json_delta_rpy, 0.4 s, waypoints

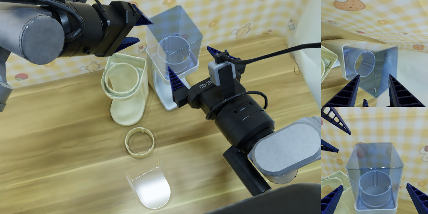R 455 -143 284, 96 20 -18, 21 -98 0, 103. L 531 -55 329, 31 -68 -66, 13 -66 74, 51. Camera 155 24 867, 34 -11 -93, -31 -95 0

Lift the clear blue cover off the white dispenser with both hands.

{"right": {"position": {"x": 65.3, "y": 14.3, "z": -8.0}, "rotation": {"roll": 0.1, "pitch": -0.4, "yaw": -0.1}, "grip": 1.00}, "left": {"position": {"x": 12.0, "y": -19.2, "z": -20.3}, "rotation": {"roll": 0.1, "pitch": 0.1, "yaw": 0.4}, "grip": 0.48}}
